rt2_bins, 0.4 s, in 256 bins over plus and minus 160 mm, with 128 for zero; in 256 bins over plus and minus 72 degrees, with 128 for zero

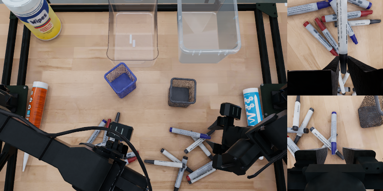R -117 -199 63, 9 40 -91, 97 -22 0, 35. L -175 78 115, 9 -11 -99, 95 -29 12, 12. Camera -147 8 773, 22 0 -98, -1 -100 0

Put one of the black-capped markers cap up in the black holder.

0 128 128 128 128 128 128 145 178 58 165 85 127 165 255
